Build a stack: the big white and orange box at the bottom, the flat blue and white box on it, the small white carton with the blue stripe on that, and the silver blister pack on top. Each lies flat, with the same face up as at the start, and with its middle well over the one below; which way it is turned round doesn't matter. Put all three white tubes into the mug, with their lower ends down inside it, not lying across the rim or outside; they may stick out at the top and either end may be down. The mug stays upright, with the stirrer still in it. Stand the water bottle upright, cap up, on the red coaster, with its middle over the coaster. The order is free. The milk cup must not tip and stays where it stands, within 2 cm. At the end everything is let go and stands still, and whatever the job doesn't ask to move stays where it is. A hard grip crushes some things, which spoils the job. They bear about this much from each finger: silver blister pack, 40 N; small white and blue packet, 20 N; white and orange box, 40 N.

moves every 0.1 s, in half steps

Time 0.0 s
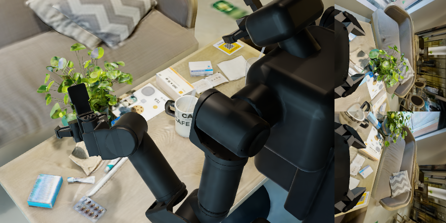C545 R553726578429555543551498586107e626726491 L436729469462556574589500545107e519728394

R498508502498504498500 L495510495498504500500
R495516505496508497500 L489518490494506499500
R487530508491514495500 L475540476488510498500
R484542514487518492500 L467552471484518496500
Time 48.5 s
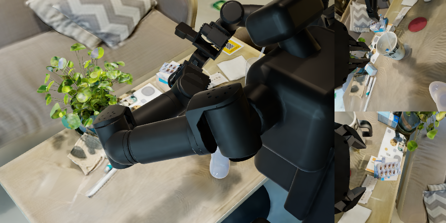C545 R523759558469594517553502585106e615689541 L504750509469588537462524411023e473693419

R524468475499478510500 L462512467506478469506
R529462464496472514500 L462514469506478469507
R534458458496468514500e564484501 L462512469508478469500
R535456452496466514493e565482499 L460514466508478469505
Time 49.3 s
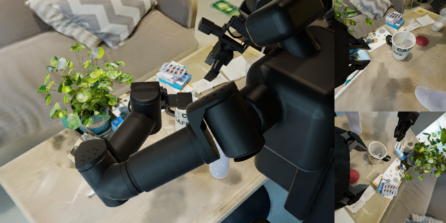C545 R534742538446584491505514599095e640679541 L488756495501591541509541409034e469692390

R530468439496466514494 L456518468506478471505
R530470439496466514491 L458518468506478469506
R529474437494466513493 L456518468506478471500
R529478435494466513491 L456518470506478471505
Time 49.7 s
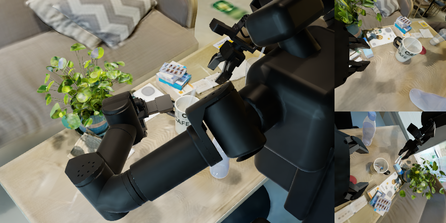C545 R539736525442577474478516596085e650673539 L480760490515587547532540414040e470690381

R527478433496466516494 L456520468506478471500
R527482431496466514491 L456522468506476471500
R528486429494466513493 L458522468506478471500
R524486428494464513491 L458522470506478471500
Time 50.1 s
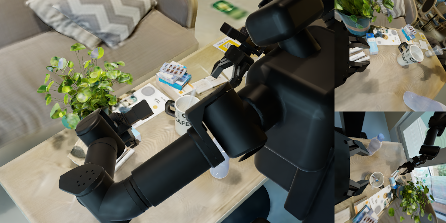C545 R543731511442569457452514587075e656669537 L472764484527580554553534423043e471689375

R524490428494466513494 L454522470506478471500
R520492428494466513500 L456522468506478471500e514516486
R520496428494466513500 L456524468506476471500e516520488
R514498425494466515500 L462526471506478469500
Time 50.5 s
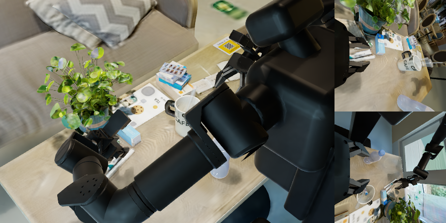C545 R546729498447562442433511573071e657669536 L465767479533571562570526433043e473691372

R514500423494466513500 L462526471506478469500
R510502455495480507500 L476516483502486482500
R505504462495482507500e493530495 L480516483502488486500
R504508458497480508500e489538494 L480510487505488480500
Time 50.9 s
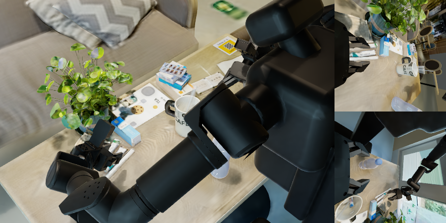C545 R548729487454556431420506559071e656674536 L459770475537563568580515442043e475694373

R502506454495480507500 L476518481502488482500
R501504474497488504500 L487510492503492490500
R501506480497492504500 L491508493503494492500
R503508478497490504500 L491506493503494490500
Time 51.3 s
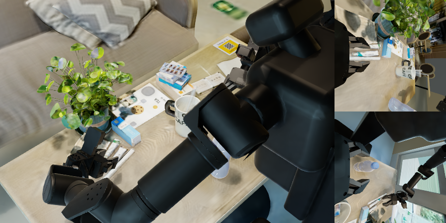C545 R548729481459553426414503550071e653679535 L456773472539558571585508447043e476697374

R503508478497490504500 L489508492501492490500
R500506482497492504500 L491506495501494492500
R502506486498492502500 L492504497503496494500
R501506490 L494502497503496496500
